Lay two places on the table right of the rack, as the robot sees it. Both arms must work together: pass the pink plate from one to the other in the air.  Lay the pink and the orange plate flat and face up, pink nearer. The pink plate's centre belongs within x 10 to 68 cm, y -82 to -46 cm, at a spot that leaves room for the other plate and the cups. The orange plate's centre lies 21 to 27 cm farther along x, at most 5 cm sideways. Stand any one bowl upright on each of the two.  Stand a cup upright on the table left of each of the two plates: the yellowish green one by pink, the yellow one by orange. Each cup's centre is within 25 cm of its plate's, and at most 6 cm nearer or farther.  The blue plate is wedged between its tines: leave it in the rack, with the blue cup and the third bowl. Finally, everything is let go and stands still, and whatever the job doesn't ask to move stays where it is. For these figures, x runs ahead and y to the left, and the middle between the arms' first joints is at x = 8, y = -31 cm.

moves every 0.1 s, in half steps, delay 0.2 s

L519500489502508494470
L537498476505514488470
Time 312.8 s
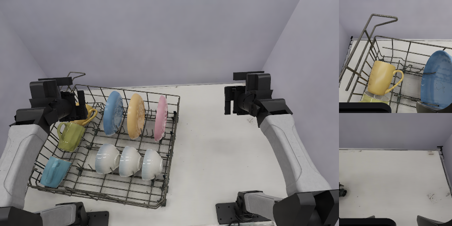C554 R564657368497568573600499504072 L411654363495566575600499508073

L560500461507524480482
L577512450507532474500
L572522460501530476500
L580528462501534474500
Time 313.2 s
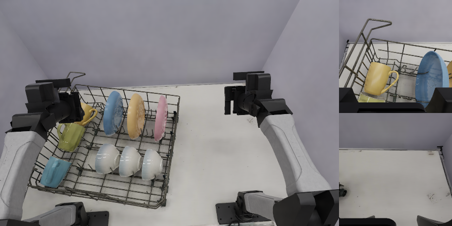C554 R564657368497568573600499504072 L415651359504560580600493500045

L586528465502536472500
L570528470499530476500
L576524472501532474500
L579522476506536472500
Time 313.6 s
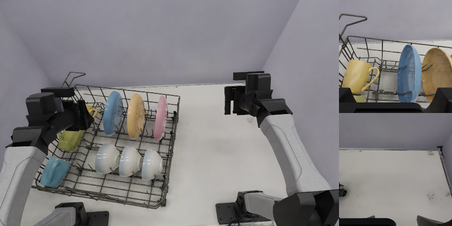C554 R564657368497568573600499504072 L426653353523557579597482484044

L591530475506542468500
L593530475506544466500
L571520486505534474500
L565516489505532476500
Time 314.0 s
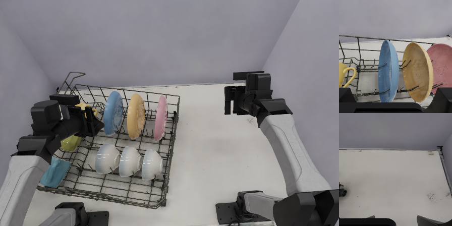C554 R564657368497568573600499504072 L437656351543549576590471467044

L560512493507530476500
L558518493505530476500
L544520492501524482500
L538518494501522486500
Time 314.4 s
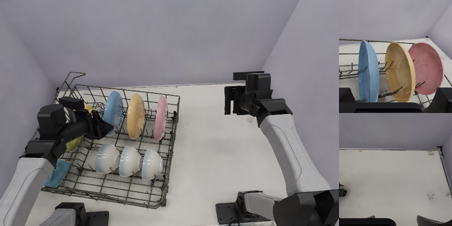C554 R564657368497568573600499504072 L445657350558540571581464454044

L536520496501520486500
L534528494497520488500
L532532494495518488500
L526528493495514490500
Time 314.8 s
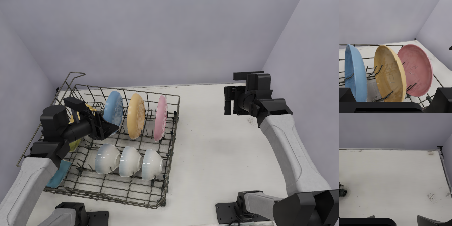C554 R564657368497568573600499504072 L449657350566533567575462446044

L526528493495514490500
L526528493495516490500
L524530493494514492500
L521530491492512494500
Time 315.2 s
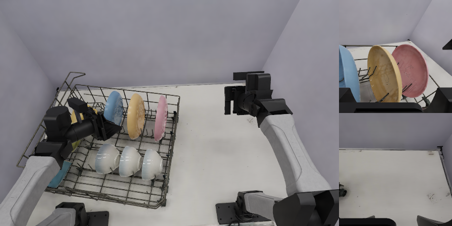C554 R564657368497568573600499504072 L452657351571529564570460441044

L515526489492508496500
L511524491492506496500
L509526490490504497500
L509528490490504497500
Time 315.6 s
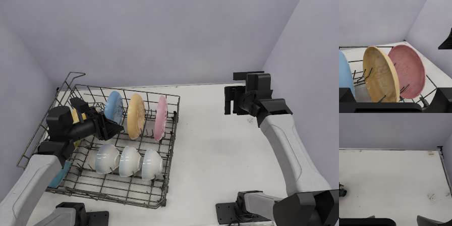C554 R564657368497568573600499504072 L453658351573527562567459438044

L507526490490504499500
L504518494494502500500
L502506496
hold
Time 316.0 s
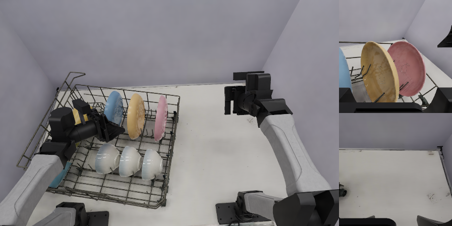C554 R564657368497568573600499504072 L454661350575529560566456439044

hold
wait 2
L508504504
L518508509
L527514517
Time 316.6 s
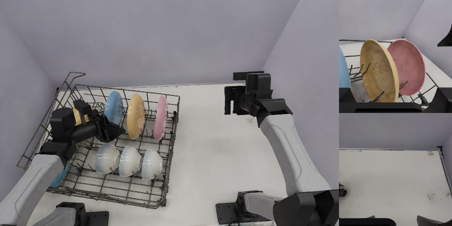C554 R564657368497568573600499504072 L454661350575529559565456439044

L529518528500498500500
L524516533
L520510537502492500500
L510502531504492500500
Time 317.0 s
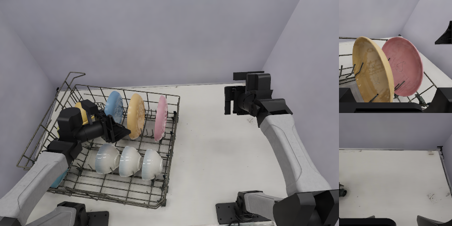C554 R564657368497568573600499504072 L460664351577530556563454437044

L510500529506492500500
L508498529506492500500
L510500529504492502500
L505500524504494502500
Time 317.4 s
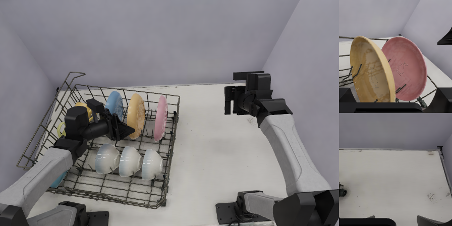C554 R564657368497568573600499504072 L463665353577529556563454437044

L505498524504494502500
L505492526506494500500
L509492527506494500500
L508490529506494500500
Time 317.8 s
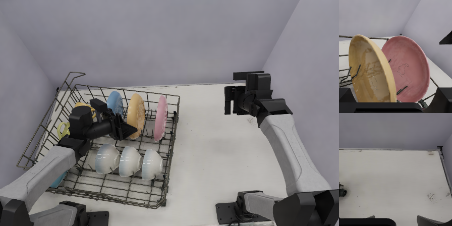C554 R564657368497568573600499504072 L465667354577530556564454438044

L505488526506494500500
L501486524506494500500
L499482522508494500500
L499480520508494500500
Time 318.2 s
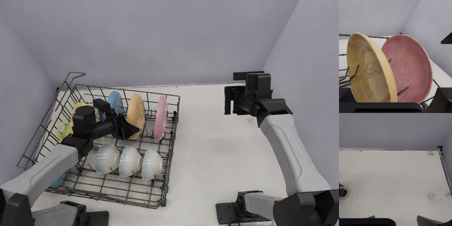C554 R564657368497568573600499504072 L466669355577531556564454438044

L499480520506494500500
L499482518506496500500
L499486512
L500496504
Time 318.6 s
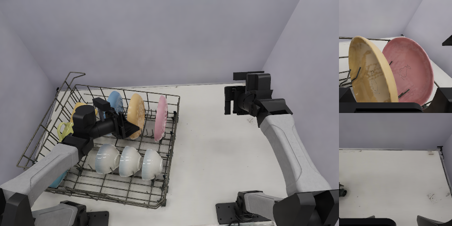C554 R564657368497568573600499504072 L466667357576530558565455438044

hold
hold
hold
hold
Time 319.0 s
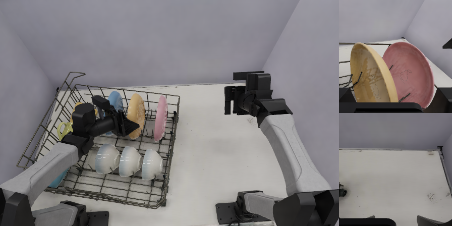C554 R564657368497568573600499504072 L466666358575529559565456438044

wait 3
L500502498498500500460
L500502498500500500460
L498502498498500500471
L498502500500500500491
L500502498500500500491
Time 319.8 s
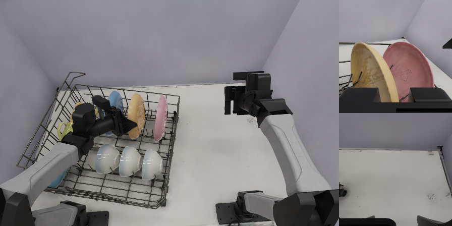C554 R564657368497568573600499504072 L466666358575529559566456439009

L500502500500500500491
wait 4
R485498517508502500468 L496498500498500494491
R470498534514504503468 L492492500499500486491
R451496551524506501481 L488486501497500478491
R441500561528508502500 L486480499496502472491
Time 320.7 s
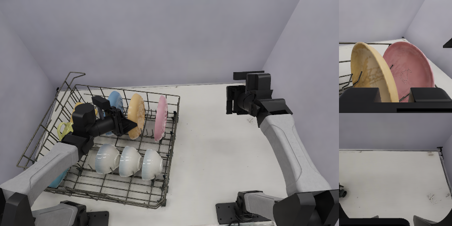C554 R562655370497565576600499504038 L466666358575529559565455439009

R449510557522510501500 L488478499498504472491
R451510557524512499500 L490470497500504470491
R447506557526512499500 L490464497500506468491
R451506545524512497500 L492462498502506472491
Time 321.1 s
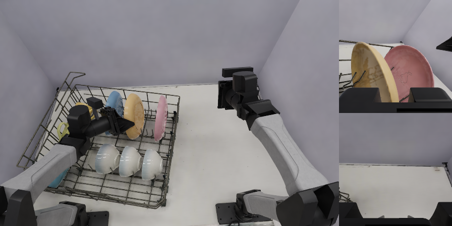C554 R552653378497553585600499505040 L463665359577522560561445442009

R446502541526510497500 L494450498503506474491
R444498539528512496500 L494442496503506478491
R452502531524510495500 L494446496505504482491
R445500525526510493500 L494432498505504486491
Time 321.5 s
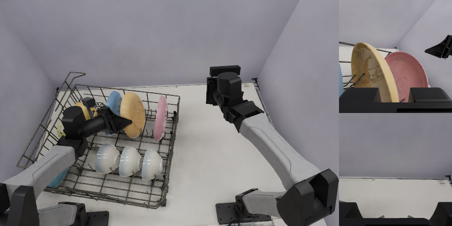C554 R541650384498540592600497504040 L461661359579514559553437443009

R443496521528512494500 L498412498509504488491
R451498517525512491500 L498408498509504490491
R444496507525510491500 L500398502508500492491
R446494499525514489500 L502400506502494494491
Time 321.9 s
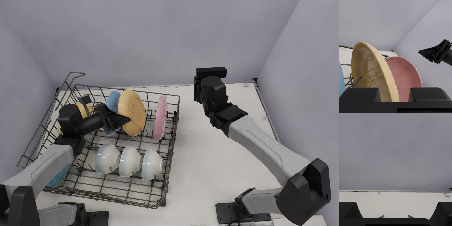C554 R529646386499525597600496503040 L460655360579510560551434445009

R452498497523514489500 L502414508498494494491
R449500489521512487500 L499410516494484494491
R457502484519514487500 L499410520488478493491
R455502478519516487500 L499402526486472493491
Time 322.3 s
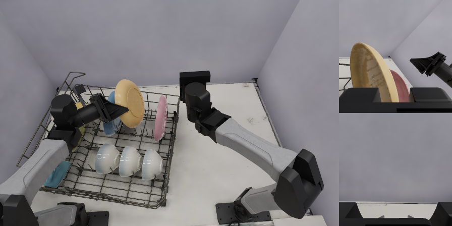C554 R518642385500512599600494500040 L461643362578508562550433445009

R471508484513514489500 L495422518490476495491
R469510476511514489500 L493424518486472495491
R466510468511514489500 L495428520480468495491
R464512466511514489500 L497424520480468495491
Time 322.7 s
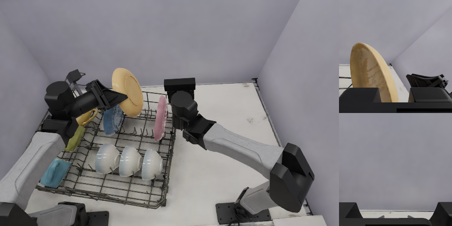C554 R510638381504501600600492497040 L461631366571510569554429454009

R450514453509512486500 L499420524480464495491
R453514449509516486500 L497432526476460495491
R464512454507516488500 L495454524474462495491
R463508452505514490500 L497462524472460496491
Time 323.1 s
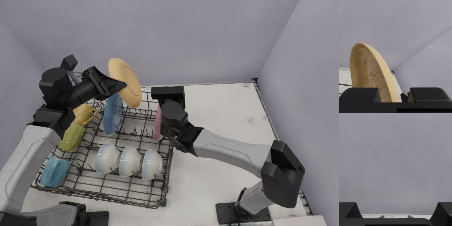C554 R501637374507494600599489492040 L463617369561514578558425467009

R463502448504514492500 L497466524468458498491
R470500458504512494500 L497472522474464499491
R464498460504510496500 L499480520474462499491
R468498468504508496500 L499494518474462501491
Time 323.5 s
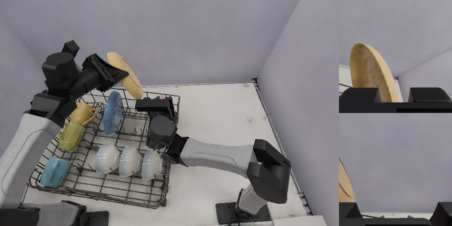C554 R493637366510490599598486489040 L466610373549522584561422485009

R466496470504506498500 L505496520476464501491
R479500481502506496500 L497498512482472501491
R481498485502502498500 L493502512484472501491
R482498493 L495502512486474501491
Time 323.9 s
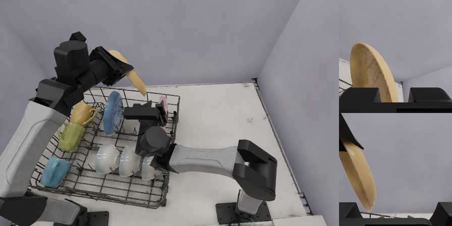C554 R488635361511487599598487487040 L469610376537532587563422502009

R478498495502500498500 L505498514490476499491
R474504495502500496500 L507498510492480500491
R478512495502500494500 L498496508494484500491
R480512499502500492500 L496494508496484498491
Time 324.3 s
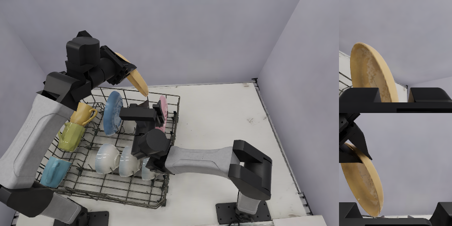C554 R486632360512485598599490487040 L471611378529539587563424513009

R482506501502498494500 L498490508498484498491
R480500501504498496500 L504490506498486498491
R480500501504496496500 L506490506498488498491
R480506501504496494500 L500490506500490498491
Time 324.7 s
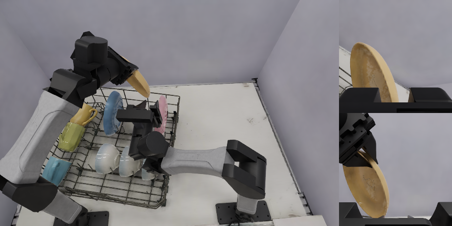C554 R485632360512484598599490486040 L472613379524542588563425519009

R482512501502496492500 L494488504500492498491
R482514501500496492500 L492486502502494498491
R482514501500496492500 L492482500502494498491
R482514501500496492500 L494482500504496498491
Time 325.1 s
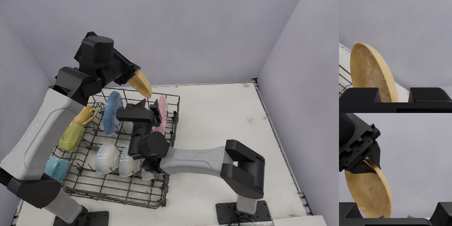C554 R484631360512483598599491486040 L473614379522544587563425522009

R484512501500498492500 L494482500504496498491
R490508501500498494500 L496486500
R496502500 L498488500
L498490500
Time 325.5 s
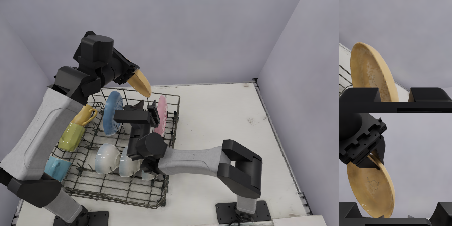C554 R482633360510482598598488488040 L472613380520543588562425522009

L500494498
hold
hold
hold
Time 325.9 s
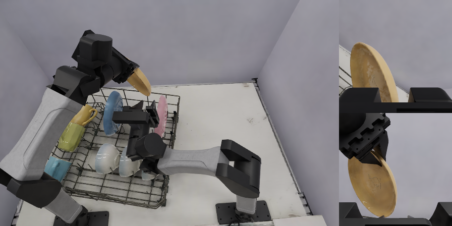C554 R482633360510482598598487488040 L472612380520542588562425522009

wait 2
R502498506498500502500
R503496514
R505496526494500502500
R504492534492500504500
R510486545492500504500
R513484549494500506500
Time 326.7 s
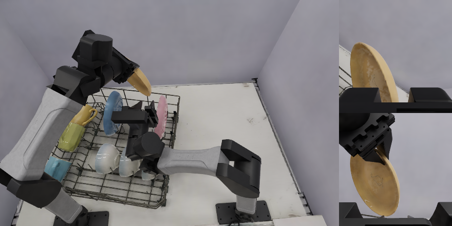C554 R480634362509484598598486489040 L472612380520542588562425522009

R510488535496500504500
R506492528
R505494526
R506490528 L500496500
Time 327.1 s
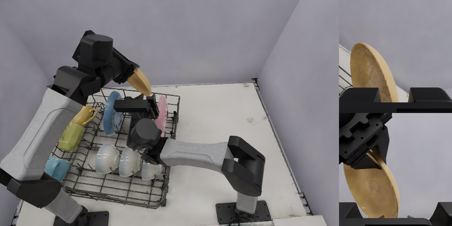C554 R481633367510486599599488489040 L472612380520543588562425522009

R511492525 L500496500
R509496523 L500494500
R507498520 L500494500
R507496522 L500496500
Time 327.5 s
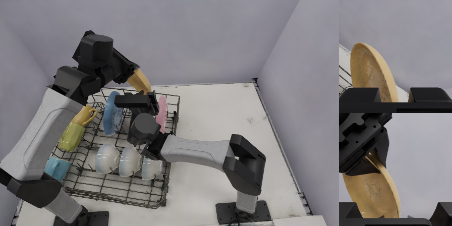C554 R482632371509486599599488489040 L472612380520543588562425522009

R509496525 L500496500
R509498523 L500496500
R505502516 L500496500
R503504512 L500496500
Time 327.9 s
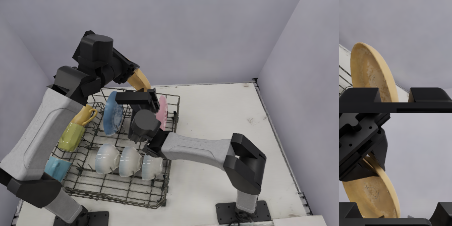C554 R482631373509486599599489489040 L472612380520543588562425522009

R503504510 L500496500
R504504508 L500496500
R506506508 L500496500
R506504508 L500496500
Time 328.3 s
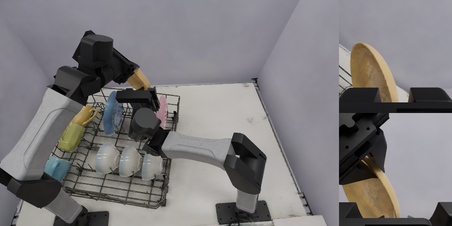C554 R482631373509486599599489490040 L472612380520543588562425522009

R504504506 L500496500
L500496500
L500496500
hold
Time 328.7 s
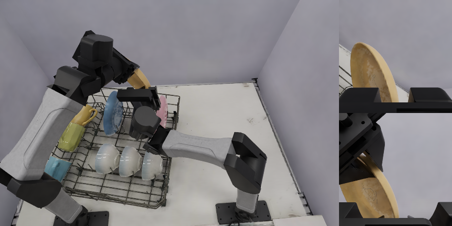C554 R483631374510487599599488489040 L472612380520543588562425522009

hold
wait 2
R500500500500498500461
R498500500500498500461
R500500500500500500474
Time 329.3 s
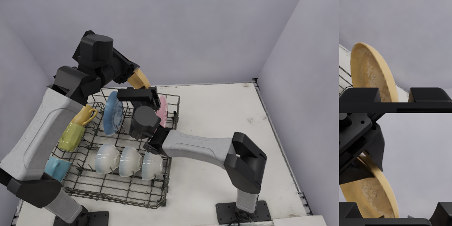C554 R483631374509487599599488489026 L472612380520543588562425522009

R500500498500500500495
R500500498500500500495
R502500498500500500495
hold
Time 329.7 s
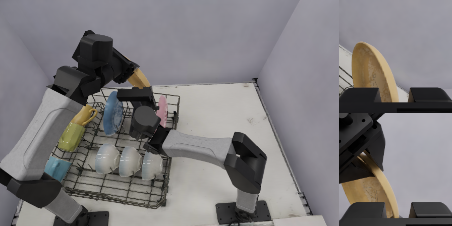C554 R483631375509487599599488489006 L472612380520542588562425522009

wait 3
L500498500500500498534
L500498500500500498534
L500500500500500500530
L498510500496500502509
L498522500494500504500
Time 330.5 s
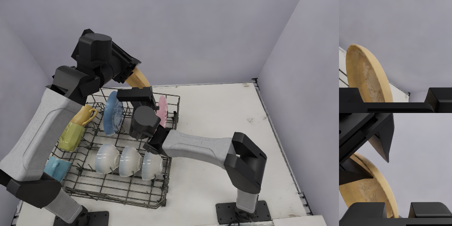C554 R483631375509487599599488490006 L472609380520539590561423520045

L500526500492500504500
L502526500492500504500
L500526500492500504500
R502496500 L500526500492500504500
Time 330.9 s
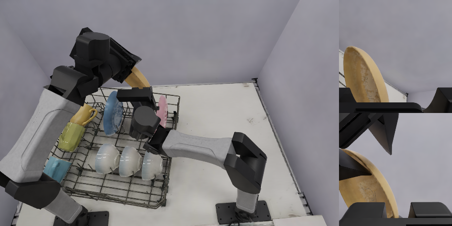C554 R483632375509488599599487490006 L472608380521539590560423520044

R500496500 L500524500494500504500
R500496500 L498518492494500504500
R500496500 L497508484
R500496500 L492492471
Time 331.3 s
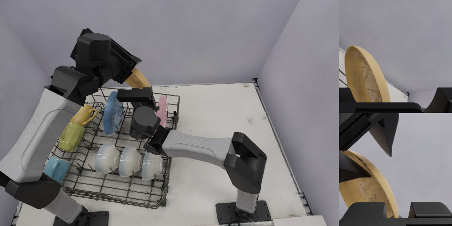C554 R483632375509488599599487490006 L472611379520541589561424521044

R500496500 L490480461
R500496500 L485472449504504500500
R500496500 L479468445506506502500
R519498519499504512495 L473476446508512508500
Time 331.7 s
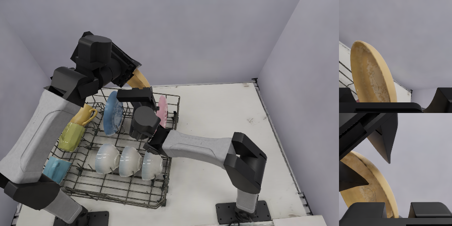C554 R483632375509488599599487490006 L471611375521544588562425523044

R540500538501506520495 L473486452507520512500
R561502555498508528495 L474500463507524516500
R575504562498510532495 L478504471507524516500
R573504560498508534495 L479504477507524516500
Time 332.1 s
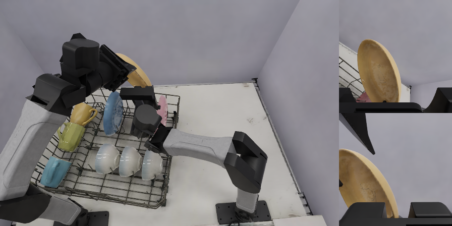C554 R487632379513488598599494486006 L468608368525542587566426516044

R567510552498504536495 L493506482509526515500
R564516548496502534495 L503510486513526513500
R564520546496500532495 L511514489513524511500
R566524544494502534495 L516512495518524509500
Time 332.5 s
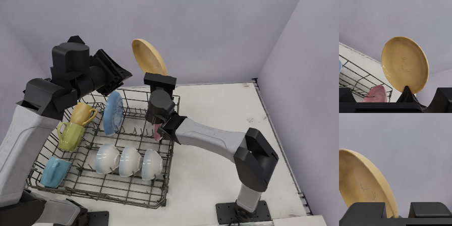C554 R501632388523491597597512479006 L465612364531545584572432509044

R568526540494502536495 L520508499520524507500
R564528536492502534495 L520506501522524507500
R566532530492502536495 L524508501524524507500
R569536528490502536495 L526510499524524505500
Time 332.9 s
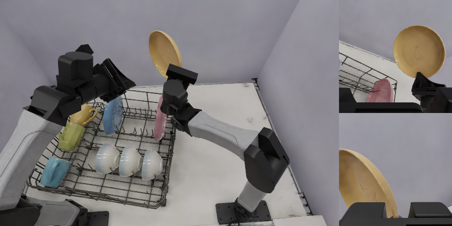C554 R513634396528496596592528474006 L468620363538546580577436500044

R565540524490502534495 L526508499524524505500
R567544520488504535495 L528512498524524505500
R567548518488504537495 L532514494526526505500
R559548513488502535495 L530512492526524503500
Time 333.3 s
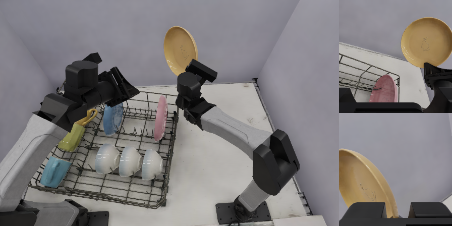C554 R526637401533503594585543469006 L470627362544545578579439490044

R562552509486504537495 L530516492526526503500
R562558505486506539495 L532518492528526504500
R550552503486504535495 L529512492526524503500
R552558499484506537495 L531518486526526503500
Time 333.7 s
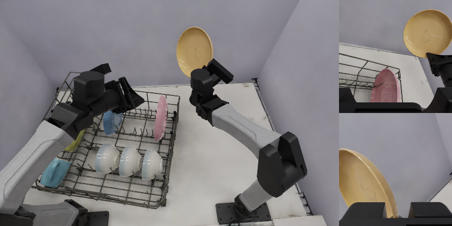C554 R537643404535513593575555464006 L474636360551543574579443479044

R552564499484506541495 L529520484528526504500
R542556496484506535495 L525512485526524501500
R546562493482508537495 L525518483526526503500
R547566491482508539495 L525522481528526502500
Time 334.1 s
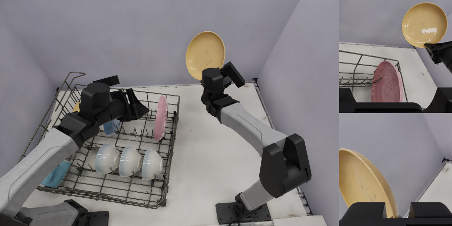C554 R547651405537525590562565457006 L477646356558543569578448467044

R535558490484506533495 L521514483526522501500
R541566486482510537495 L519520475524526503500
R541570486482510541495 L519520475528528502500
R527556487484506533495 L515510481526522499500
